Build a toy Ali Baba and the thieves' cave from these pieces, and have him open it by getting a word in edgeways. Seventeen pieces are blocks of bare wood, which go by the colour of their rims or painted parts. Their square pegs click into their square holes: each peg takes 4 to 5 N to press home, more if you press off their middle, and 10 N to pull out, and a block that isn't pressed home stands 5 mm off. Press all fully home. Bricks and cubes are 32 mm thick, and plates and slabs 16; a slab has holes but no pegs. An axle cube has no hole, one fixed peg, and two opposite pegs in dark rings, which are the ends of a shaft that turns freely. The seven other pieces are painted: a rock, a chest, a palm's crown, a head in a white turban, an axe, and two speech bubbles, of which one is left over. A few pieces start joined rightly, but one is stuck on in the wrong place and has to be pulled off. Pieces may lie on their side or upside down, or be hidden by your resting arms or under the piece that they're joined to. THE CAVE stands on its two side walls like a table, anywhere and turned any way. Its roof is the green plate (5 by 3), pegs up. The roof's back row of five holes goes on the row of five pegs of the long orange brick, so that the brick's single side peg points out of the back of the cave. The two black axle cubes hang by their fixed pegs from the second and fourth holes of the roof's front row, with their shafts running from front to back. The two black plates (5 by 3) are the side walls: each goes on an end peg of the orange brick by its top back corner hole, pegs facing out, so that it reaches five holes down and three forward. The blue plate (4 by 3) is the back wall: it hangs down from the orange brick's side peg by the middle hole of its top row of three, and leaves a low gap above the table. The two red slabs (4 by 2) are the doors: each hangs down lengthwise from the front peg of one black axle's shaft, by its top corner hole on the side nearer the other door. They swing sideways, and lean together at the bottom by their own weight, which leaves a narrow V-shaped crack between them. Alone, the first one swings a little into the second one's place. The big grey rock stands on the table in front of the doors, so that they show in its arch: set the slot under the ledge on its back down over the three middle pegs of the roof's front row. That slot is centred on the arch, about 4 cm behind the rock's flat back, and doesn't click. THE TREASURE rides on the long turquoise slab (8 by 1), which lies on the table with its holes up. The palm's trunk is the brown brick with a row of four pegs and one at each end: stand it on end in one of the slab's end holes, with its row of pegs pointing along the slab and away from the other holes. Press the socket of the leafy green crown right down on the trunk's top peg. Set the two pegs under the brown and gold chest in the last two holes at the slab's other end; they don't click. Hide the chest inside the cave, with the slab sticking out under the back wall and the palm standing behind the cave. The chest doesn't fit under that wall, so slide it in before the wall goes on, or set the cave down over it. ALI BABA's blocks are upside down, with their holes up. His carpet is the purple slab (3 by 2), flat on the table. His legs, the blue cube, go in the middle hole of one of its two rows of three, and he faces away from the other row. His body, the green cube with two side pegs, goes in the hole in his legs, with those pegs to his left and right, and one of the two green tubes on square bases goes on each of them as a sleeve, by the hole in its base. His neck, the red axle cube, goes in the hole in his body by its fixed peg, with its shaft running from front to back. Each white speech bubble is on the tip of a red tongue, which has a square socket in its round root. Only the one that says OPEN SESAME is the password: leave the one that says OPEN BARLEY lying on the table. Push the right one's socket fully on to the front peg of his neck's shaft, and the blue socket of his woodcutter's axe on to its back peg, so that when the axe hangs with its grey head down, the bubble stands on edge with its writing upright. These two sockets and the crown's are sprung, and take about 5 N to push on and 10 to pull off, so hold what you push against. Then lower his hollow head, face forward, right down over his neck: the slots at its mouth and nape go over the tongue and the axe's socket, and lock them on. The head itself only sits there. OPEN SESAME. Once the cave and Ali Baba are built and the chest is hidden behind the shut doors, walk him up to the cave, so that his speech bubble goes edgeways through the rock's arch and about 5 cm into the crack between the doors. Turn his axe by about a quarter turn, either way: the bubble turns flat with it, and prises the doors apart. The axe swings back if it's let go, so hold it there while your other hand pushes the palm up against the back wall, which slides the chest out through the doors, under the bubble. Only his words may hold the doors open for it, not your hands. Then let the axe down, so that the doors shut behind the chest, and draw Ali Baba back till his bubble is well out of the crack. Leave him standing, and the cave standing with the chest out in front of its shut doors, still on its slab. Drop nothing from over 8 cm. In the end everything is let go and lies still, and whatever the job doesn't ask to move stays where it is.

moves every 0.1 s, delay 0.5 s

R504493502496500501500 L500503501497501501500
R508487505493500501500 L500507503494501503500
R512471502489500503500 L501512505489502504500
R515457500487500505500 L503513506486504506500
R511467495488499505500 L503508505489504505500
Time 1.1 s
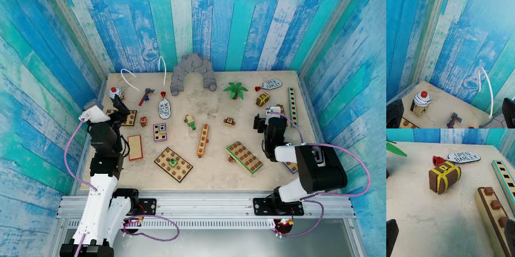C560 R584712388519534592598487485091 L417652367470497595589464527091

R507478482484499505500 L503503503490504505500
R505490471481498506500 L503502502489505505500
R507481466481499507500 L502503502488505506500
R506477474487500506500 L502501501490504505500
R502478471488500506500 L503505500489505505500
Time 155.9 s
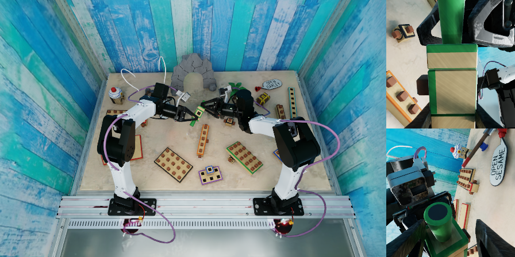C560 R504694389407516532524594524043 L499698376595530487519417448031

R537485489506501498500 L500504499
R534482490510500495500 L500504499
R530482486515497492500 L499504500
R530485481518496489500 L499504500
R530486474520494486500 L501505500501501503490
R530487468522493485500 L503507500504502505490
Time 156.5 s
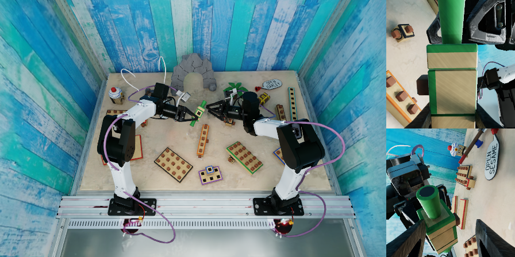C560 R512695386407517531524595521043 L499698376595530487519416449031

R526487461523492484500 L505510502509504507490
R523489456523492483500 L506515502513505510490
R518492452522492483513 L508523501516508513490
R515495450522491482513 L509531499517509516490
R513500450521491482507 L507535498517511517490
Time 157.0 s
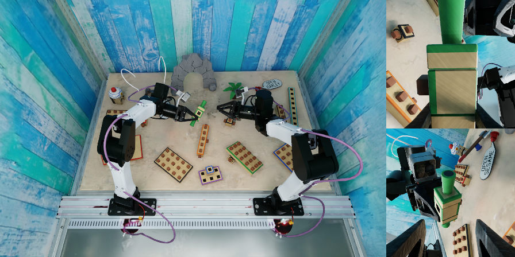C560 R523688381407520530532585541043 L499697376595529487518417447031

R511503451520491482500 L504536496518512518490
R510508452519492481500 L502534496518513518490
R510511454519493480500 L501534494518514519490
R508514456519492479500 L500533493517515519490
R508516459520492479500 L498533491515516518490
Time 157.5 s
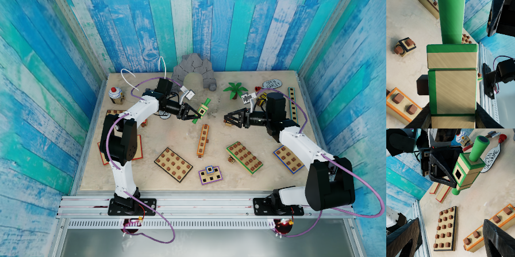C560 R528682366408527527538565566055 L502696378592536487517432429031

R509519464520492479500 L496532491513515517490
R510521466520492479500 L494531490511514517490
R511520471520492479500 L494529490508512516490
R512520474520492479500 L494527491506511514490
R512520479521492479500 L494526491503509513490
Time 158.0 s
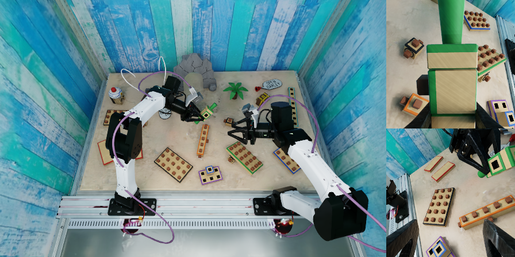C560 R530680350410536524538538584055 L506700378585551485511456411031

R512521482521492480500 L493525492502508512490
R511520487521492480500 L493523492499505511490
R511519490522492480500 L493522492498504510490
R511517495523492480500 L494521493496502510490
R511516498523492481500 L494520493496502509490
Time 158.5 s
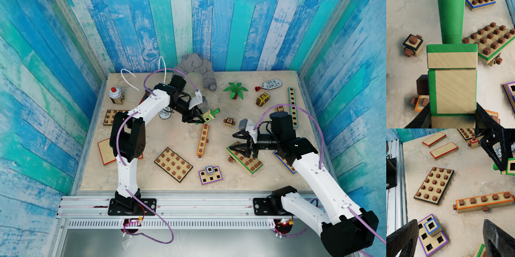C560 R531683337415548523529505596055 L506703377577561483499474403031

R510514502523492481500 L495520493496501509490
R509514505524492482500 L495520493496501509490
R507512508525492482500 L495520493495501509490
R506511513526492482500 L495520493495501509490
R503506519527492483500 L494519494495501509490
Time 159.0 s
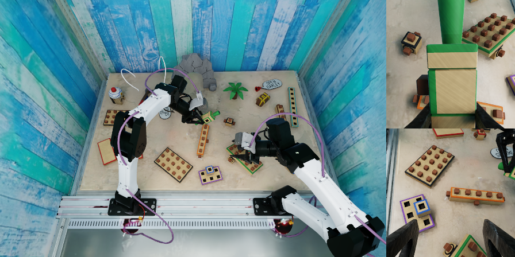C560 R532687334422556526514475596055 L506704376575564483497477403031

R502505523528493484500 L494520494495501509490
R500504527528493485500 L494519494496501509490
R498502529529493485500 L494520493495501509490
R496501532530493485500 L494520493495501509490
R494500533530493485500 L494520493495501509490
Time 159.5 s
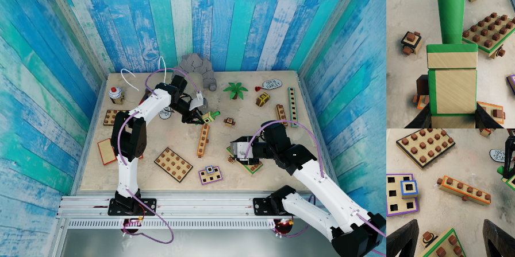C560 R531690335428562531495450587055 L506704376575564483496478403031

R493498536531494486500 L495520493495501509490
R493497538531494486500 L495520493495501508490
R492497539530495487500 L495517494496501507490
R492496538529496488500 L495513494497501506490
R496494528523498492500 L495513494497501506490
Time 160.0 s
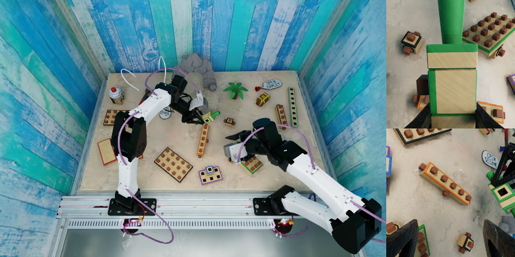C560 R528694344433564539475432568055 L506704376575564483496478403031

R497493526521499493500 L495513494497501506490
R498493524519500493500 L495512494496501506490
R499495521516501493500 L496512494496501506490
R500495519515501494500 L496512494496500506490
R500493518514501495500 L496512495497500506490
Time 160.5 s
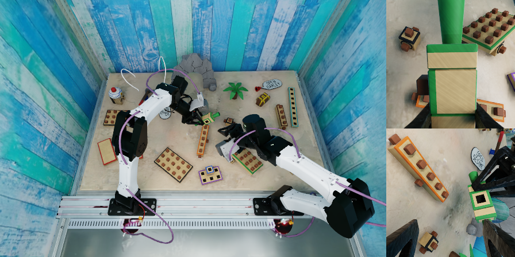C560 R523696354436561548460421547055 L506706376573565482497477403031

R500494517513501495500 L496512495497500506490
R502494514510502496500 L496512495497500506490
R501494512509503497500 L496512495497500505490
R501494512508503498500 L496512495497501505490
R500496512507503498500 L496512495496501505490
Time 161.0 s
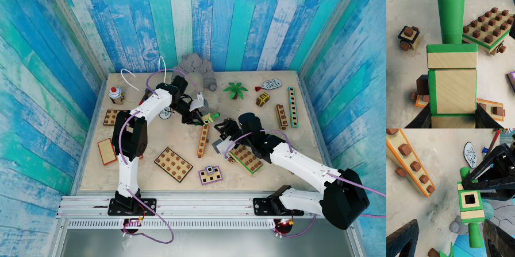C560 R520696360438556554453418531055 L506706376573566481496476403031

R501496512506504499500 L496512495496500505490
R502494510506504499500 L496512495496500505490
R503492508505504499500 L497512495496500505490
R504491507505504499500 L496511495496500505490
R504492507505504499500 L496512495496500505490
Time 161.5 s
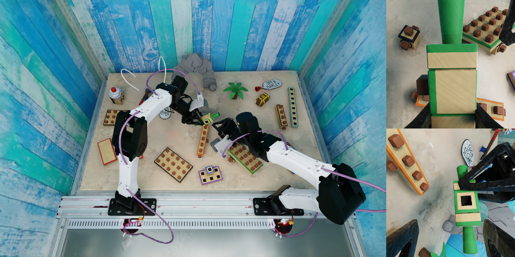C560 R518698363438556555450418527055 L506706376573566482496477403031

R504492507505504499500 L497512495496500505490
R504492507505504499500 L497512495496500505490
R505492507505504499500 L497512495496500505490
R505493506505504499500 L496512495496500505490
R504493505504503499500 L496511495496500505490
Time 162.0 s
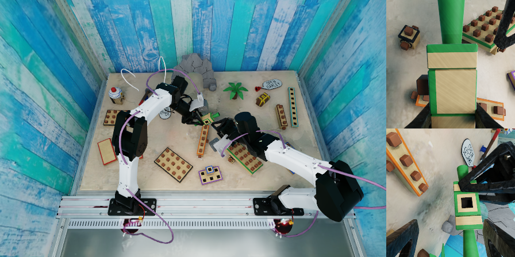C560 R518698364438555556450417526055 L506706376573566481496477403031

R504493504504503499500 L497511495497500505490
R503494504503502499500 L497510495497500505490
R503494504503502499500 L497509495497500504490
R503494504503502499500 L497509495497500504490
R503494504503502499500 L497509496497500504490
R503494504503502499500 L497509496497500504490
R503494504503502499500 L497509496497500504490
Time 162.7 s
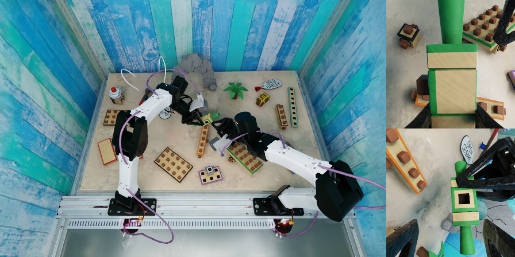C560 R518698364439555557450417526055 L505707376572567481497476403031

R503494504503502499500 L497509496497500504490
R503494503503502499500 L497509496497500504490
R502494503503502500500 L497508496497500504490
R501494502 L498505497498500503490
R500494501 L499502498
R500494501
R500494500
R500494500
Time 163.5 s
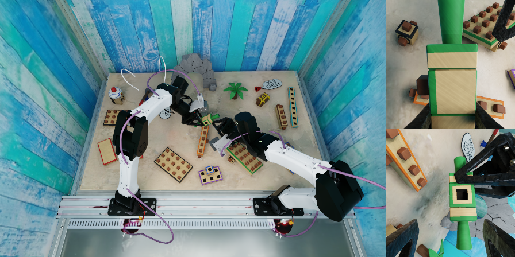C560 R519698365441555559449418526055 L505708375571568480497474403031

R500494500
R500494500
R500494500
R500494500
R500494500
R500494500
R500495500
R500497500
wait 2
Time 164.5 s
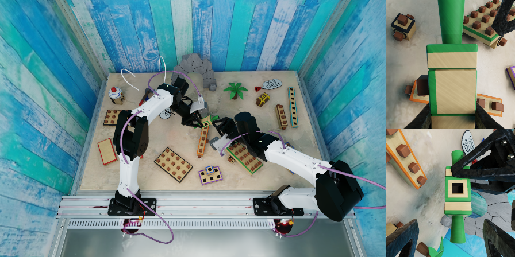C560 R519698365441555560449418525055 L505709375569569479497473404031

hold
R494504506
R488508511500501500500
R483513516
R482515519
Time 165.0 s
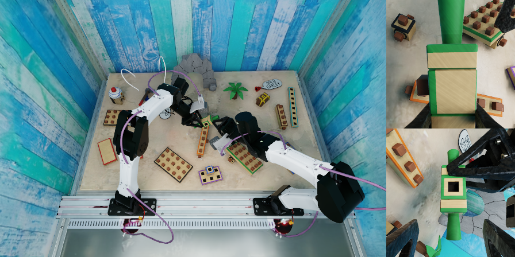C560 R519697365441553561450417524055 L505709375570569479497474404031

R484512519
R485509518500502502500
R489505513500502502500
R491505511
R491506511
R493506510498502502500
